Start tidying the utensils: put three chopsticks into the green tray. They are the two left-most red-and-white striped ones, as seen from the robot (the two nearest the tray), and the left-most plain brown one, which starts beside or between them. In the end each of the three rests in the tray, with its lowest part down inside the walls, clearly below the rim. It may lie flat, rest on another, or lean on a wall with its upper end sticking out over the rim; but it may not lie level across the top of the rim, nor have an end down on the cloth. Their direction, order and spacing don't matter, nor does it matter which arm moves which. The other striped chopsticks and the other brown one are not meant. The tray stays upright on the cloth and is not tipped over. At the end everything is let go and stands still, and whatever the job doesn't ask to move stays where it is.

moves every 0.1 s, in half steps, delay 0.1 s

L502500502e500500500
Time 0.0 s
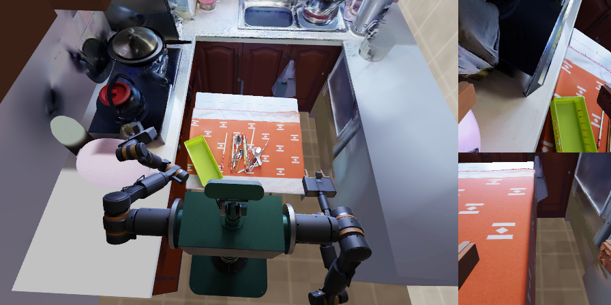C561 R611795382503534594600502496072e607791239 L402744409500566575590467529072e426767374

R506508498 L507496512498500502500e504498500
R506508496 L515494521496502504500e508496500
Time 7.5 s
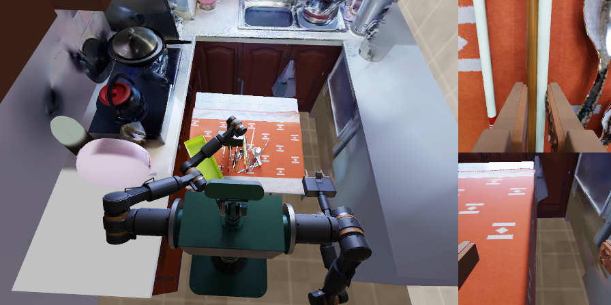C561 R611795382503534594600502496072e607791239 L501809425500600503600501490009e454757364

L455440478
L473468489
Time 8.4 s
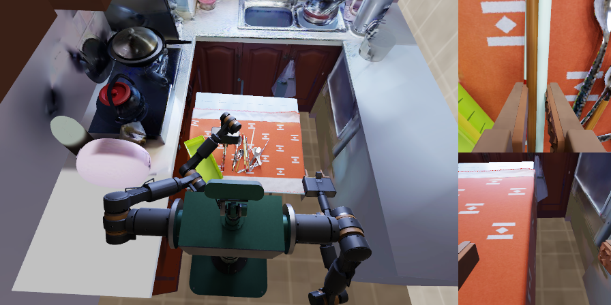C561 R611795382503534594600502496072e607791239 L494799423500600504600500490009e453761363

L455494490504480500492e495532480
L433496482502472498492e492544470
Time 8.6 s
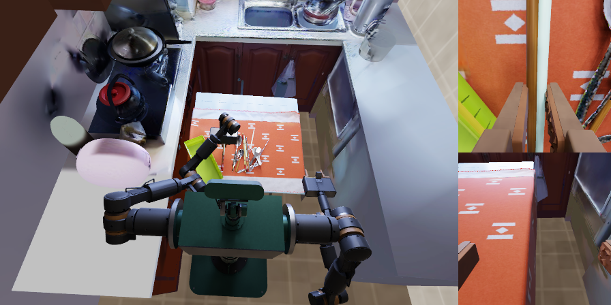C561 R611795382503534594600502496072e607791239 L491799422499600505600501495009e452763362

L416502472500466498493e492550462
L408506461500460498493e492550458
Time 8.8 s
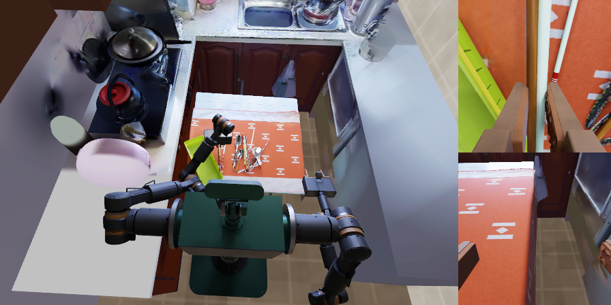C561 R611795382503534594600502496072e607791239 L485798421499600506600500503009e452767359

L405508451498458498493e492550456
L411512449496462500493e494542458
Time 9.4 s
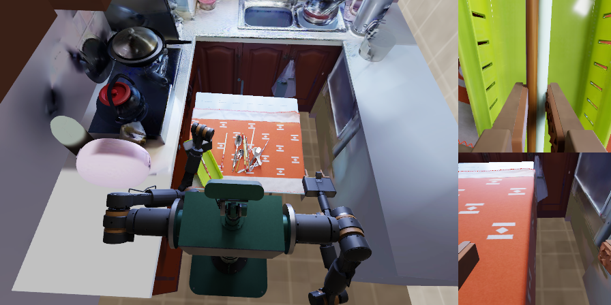C561 R611795382503534594600502496072e607791239 L459800408498600503591500541009e450779348

hold
hold
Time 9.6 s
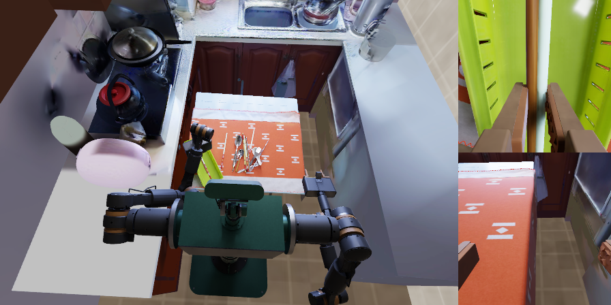C561 R611795382503534594600502496072e607791239 L459800408499600503591500541009e450779348

hold
L500530500e493514488
L500584500e480538465
L498594494e478542461
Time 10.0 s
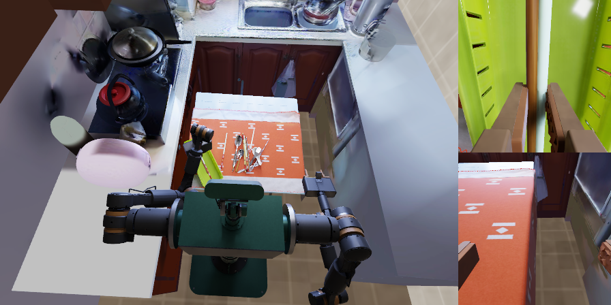C561 R611795382503534594600502496072e607791239 L459805409499600504591499542009e449781347

L496548492e489522479
L498556492e487524477
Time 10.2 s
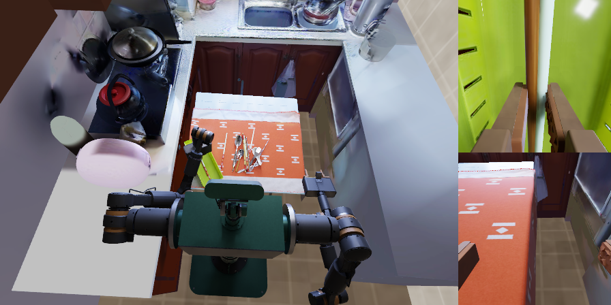C561 R611795382503534594600502496072e607791239 L458808408498600504591500542009e448783345

L495520490
L491552484492500502492e487520481
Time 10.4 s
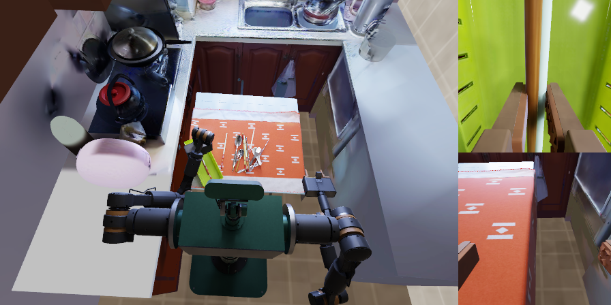C561 R611795382503534594600502496072e607791239 L459810409499600506591498542009e448783344

L495520490
L494532492e491512490
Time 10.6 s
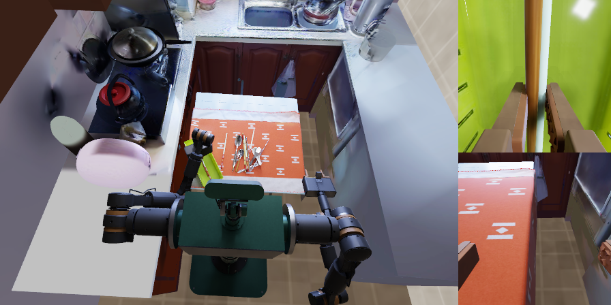C561 R611795382503534594600502496072e607791239 L459811409499600505591499542009e447784343

L496510496
hold
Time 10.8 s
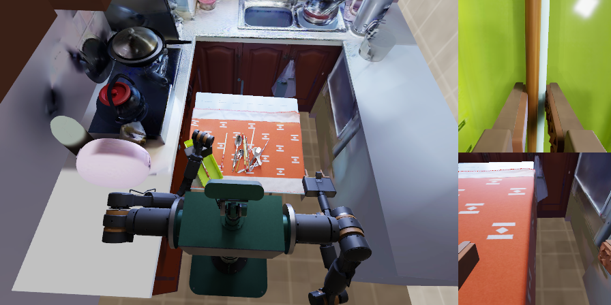C561 R611795382503534594600502496072e607791239 L459814408499600503591500542009e446785342

hold
L500500500500500500514
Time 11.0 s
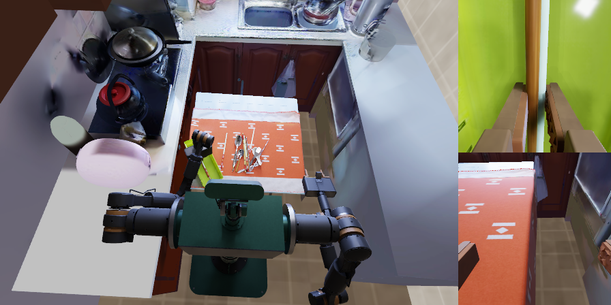C561 R611795382503534594600502496072e607791239 L459814408499600503591500542009e446785342

L500500500500500500513
L500500500500500500507
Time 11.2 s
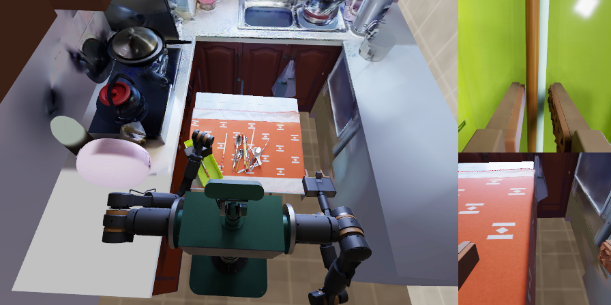C561 R611795382503534594600502496072e607791239 L459814408499600503591500542017e446785342

hold
hold
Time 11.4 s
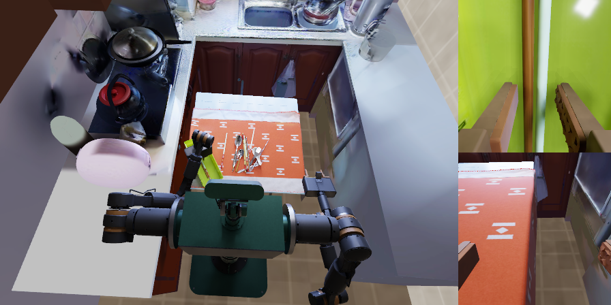C561 R611795382503534594600502496072e607791239 L459814408499600503591500542022e446785342

hold
L500486500
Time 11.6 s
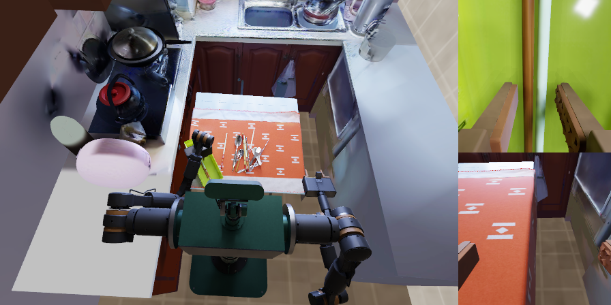C561 R611795382503534594600502496072e607791239 L459814408499600503591500542022e446785342

L500472500
L502454502
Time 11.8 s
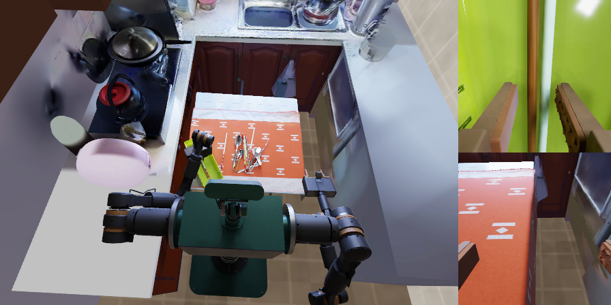C561 R611795382503534594600502496072e607791239 L458814407498600502591501542022e446785343

L502442502
L521438513
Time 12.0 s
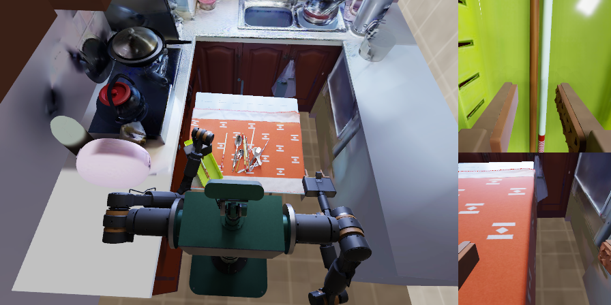C561 R611795382503534594600502496072e607791239 L458808407498600502591501542022e448782345

L541438522
L527464515
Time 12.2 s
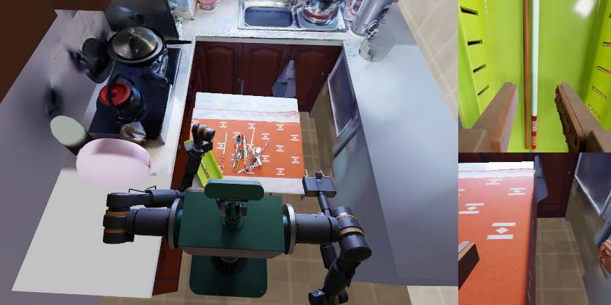C561 R611795382503534594600502496072e607791239 L461801409498600503591501542022e450779348

L506490504
hold
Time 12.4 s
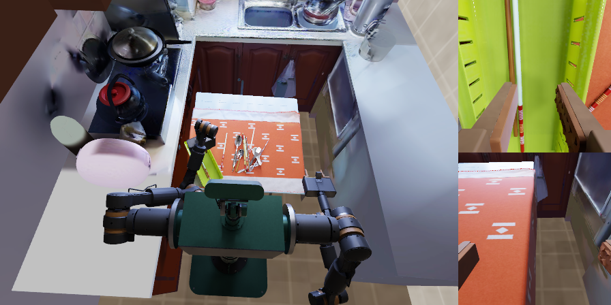C561 R611795382503534594600502496072e607791239 L464797410499600504591500541022e452775350

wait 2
L506500506500504500500e500498502
L525506521502516502500e503490510
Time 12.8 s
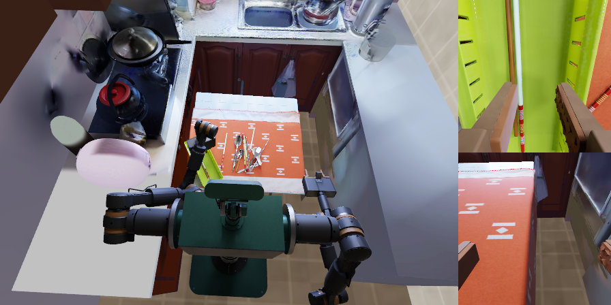C561 R611795382503534594600502496072e607791239 L464797410499600503591500541022e452775350

L546512536502528502500e505480518
L562516543498536502500e507470526
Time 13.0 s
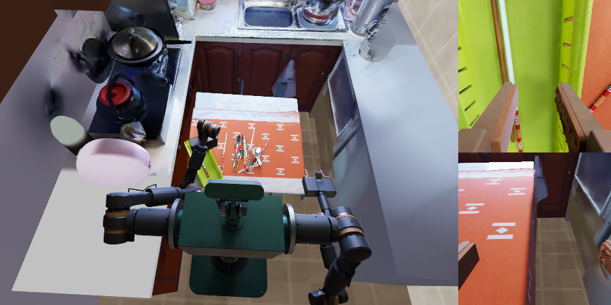C561 R611795382503534594600502496072e607791239 L467799413498600504594501534022e452774351

L570522542498540502500e510462530
L574524538498542500500e510462528
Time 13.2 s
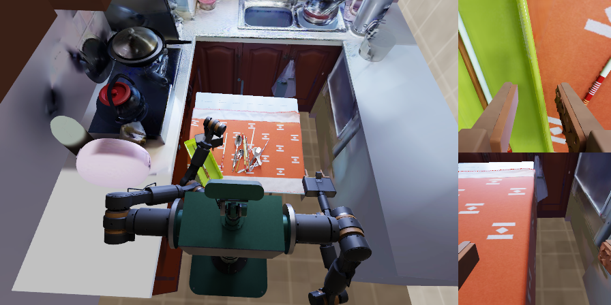C561 R611795382503534594600502496072e607791239 L475801418498600504598502519022e453771354

L570528528496540500500e509462526
L559526519496534500500e509466522
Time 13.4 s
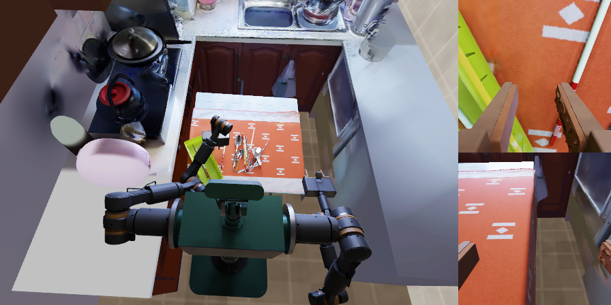C561 R611795382503534594600502496072e607791239 L483805422498600503600502503022e454767357

L545522512496526498500e507472516
L524512505498514498500e503484510
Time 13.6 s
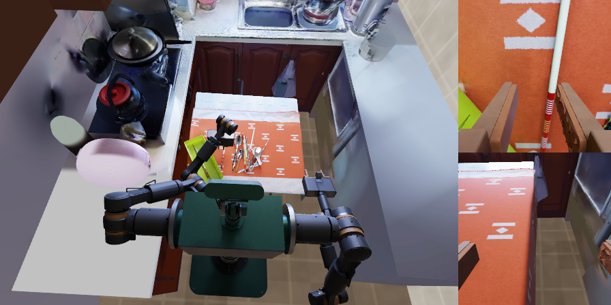C561 R611795382503534594600502496072e607791239 L489808424499600501600501491022e455763359

L508502502e500494504
hold
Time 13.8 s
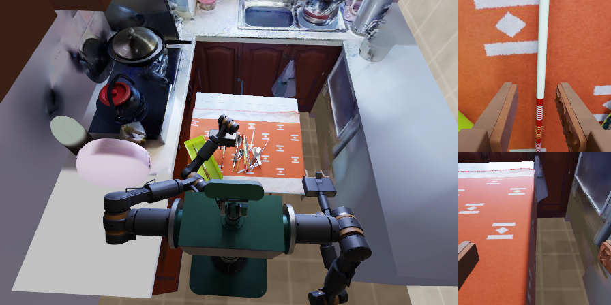C561 R611795382503534594600502496072e607791239 L491809424500600500599500487022e455762360

hold
hold
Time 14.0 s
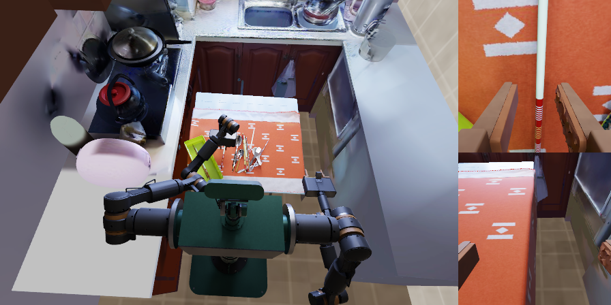C561 R611795382503534594600502496072e607791239 L491809424500600500599500487022e455762360

hold
L500512500
L502524500
L504526500
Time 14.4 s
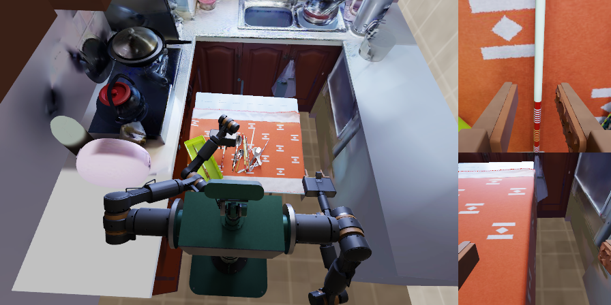C561 R611795382503534594600502496072e607791239 L492810424500600501599500487022e455762360

L502522498
L500520498
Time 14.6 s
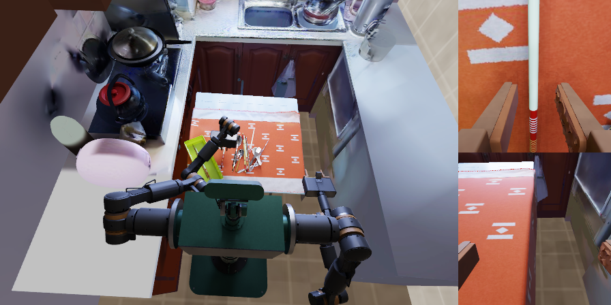C561 R611795382503534594600502496072e607791239 L493812424501600501599500486022e455763359

L500516500
L500514500
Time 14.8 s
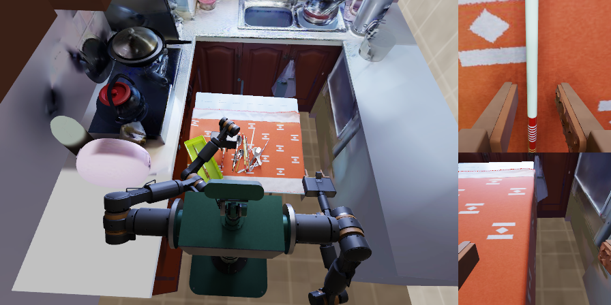C561 R611795382503534594600502496072e607791239 L493814424501600501599499486022e455764359

L500510500
L500506498
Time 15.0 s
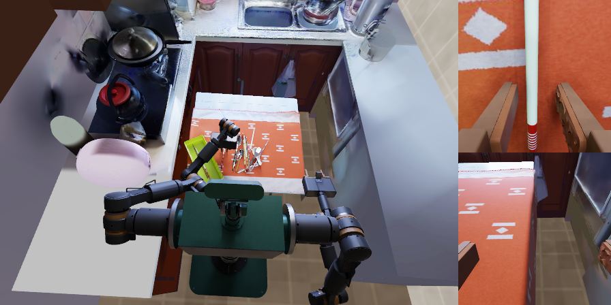C561 R611795382503534594600502496072e607791239 L493815424501600501599499486022e454764359

L500502500500500500479
L500500500500500500479
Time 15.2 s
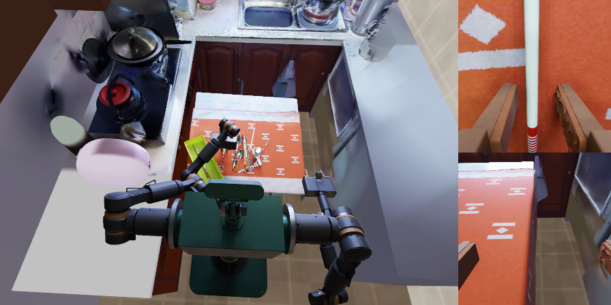C561 R611795382503534594600502496072e607791239 L493816424500600501599500486017e454764359

L500500500500500502489
hold
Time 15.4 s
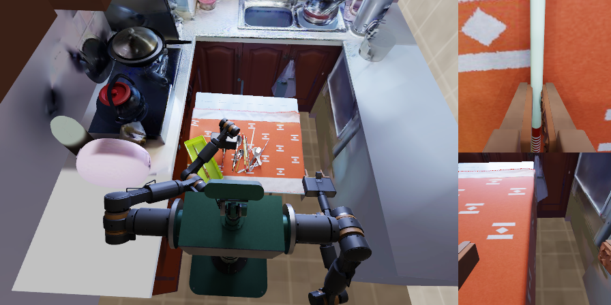C561 R611795382503534594600502496072e607791239 L493816424500600501599500486004e454764359

hold
hold
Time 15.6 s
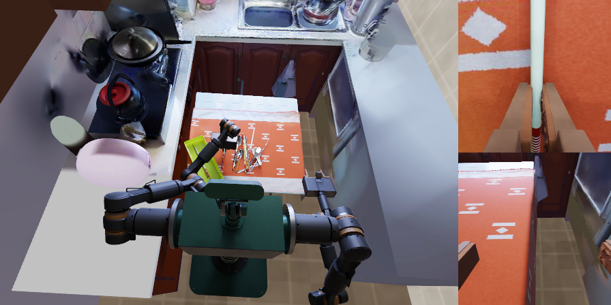C561 R611795382503534594600502496072e607791239 L493816424500600501599501486004e454764359

L500486500
L500472500
L500454500
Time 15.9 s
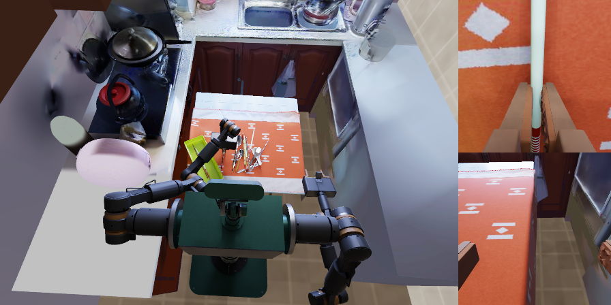C561 R611795382503534594600502496072e607791239 L492815424499600500599501486004e455763359

L500440502
L494438498
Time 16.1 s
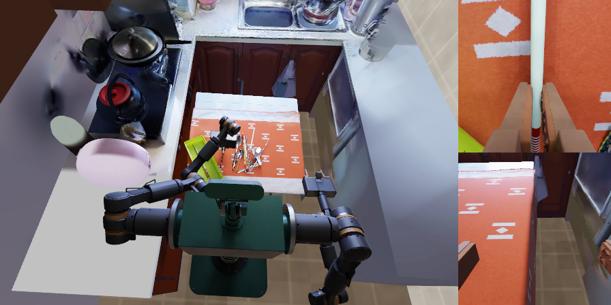C561 R611795382503534594600502496072e607791239 L491810424498600500599502486004e455762360

L486438495
L492466498
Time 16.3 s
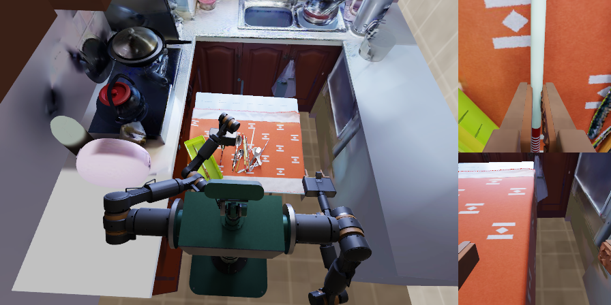C561 R611795382503534594600502496072e607791239 L491805423498600500599502486004e456760360

L500492500
hold
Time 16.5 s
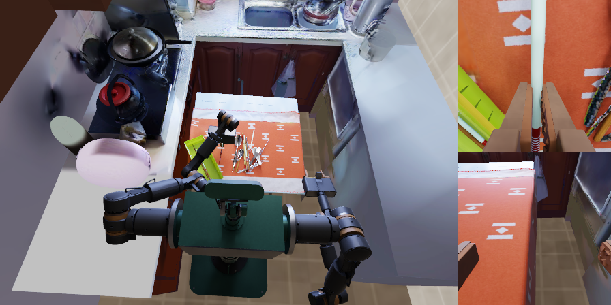C561 R611795382503534594600502496072e607791239 L490799423499600501599501486004e456759361

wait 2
L494500498500496500497e498504498
L479498491502484500497e497518490
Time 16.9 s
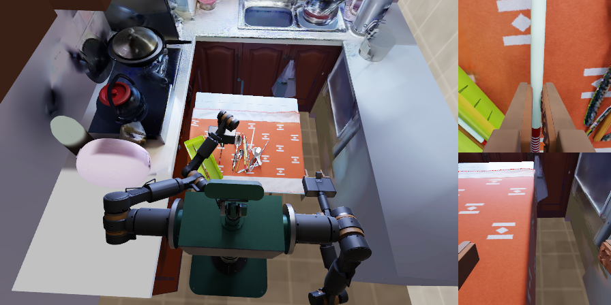C561 R611795382503534594600502496072e607791239 L490800423499600501599501486004e456759361

L459498480502472500497e495536478
L442502465500462500497e492548468
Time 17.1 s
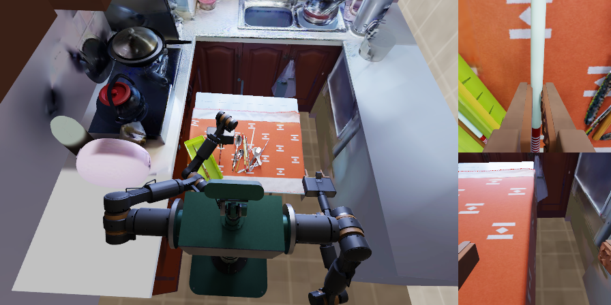C561 R611795382503534594600502496072e607791239 L487799421499600501600501495004e456762359

L431504454500454500497e492554460
L431506444500454498497e492554456
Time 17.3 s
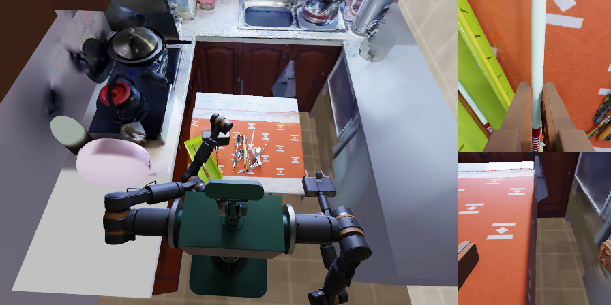C561 R611795382503534594600502496072e607791239 L480799417499600501599501511004e455767355

L437508441498458498497e492548456
L447510449498464498497e494536464
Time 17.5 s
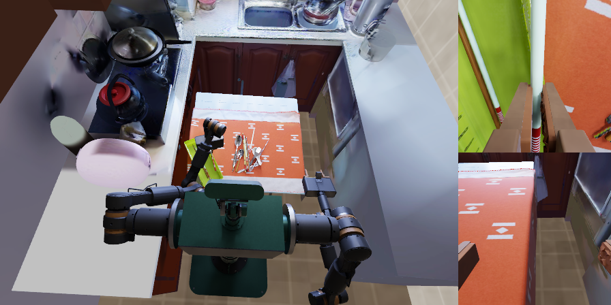C561 R611795382503534594600502496072e607791239 L472799411499600501596500528004e454773351

L468506468498478498497e497522478
L489504489498494500497e498508492
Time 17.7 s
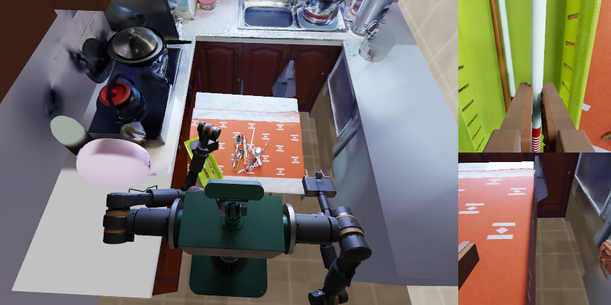C561 R611795382503534594600502496072e607791239 L467800406500600500592500540004e454776347

hold
hold
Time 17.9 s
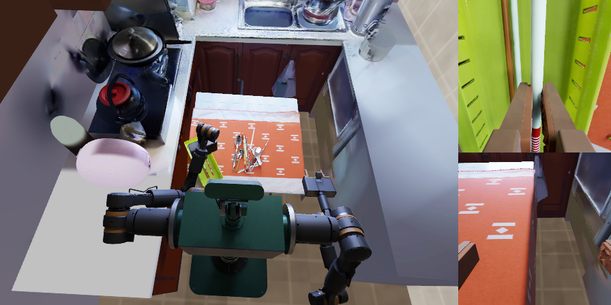C561 R611795382503534594600502496072e607791239 L466801405500600499591501541004e453777346

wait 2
L500530502e493514488
L502584500e480538469
L498594494e478542463
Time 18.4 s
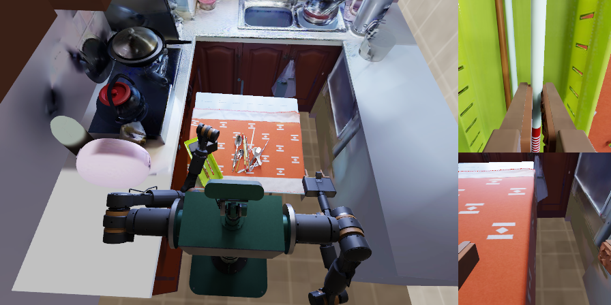C561 R611795382503534594600502496072e607791239 L467805406500600501591499541004e452779345

L496548492e489522481
L500510496
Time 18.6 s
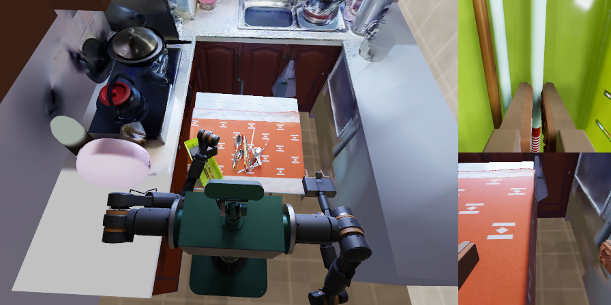C561 R611795382503534594600502496072e607791239 L466814405499600500591501541004e450783342

hold
hold
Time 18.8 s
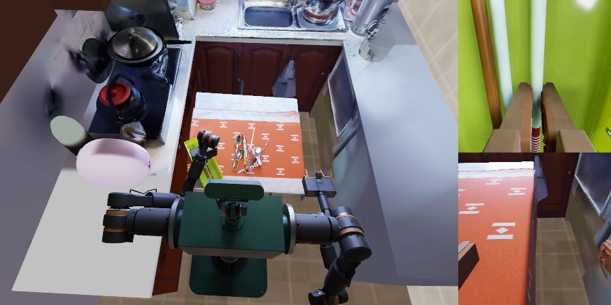C561 R611795382503534594600502496072e607791239 L466815405499600500591501541004e450783341

hold
L500500500500500500517
L500500500500500500517
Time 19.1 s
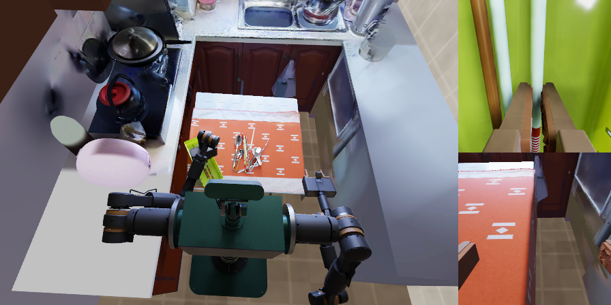C561 R611795382503534594600502496072e607791239 L466815405499600500591501541007e450783341

L500500500500500500510
hold
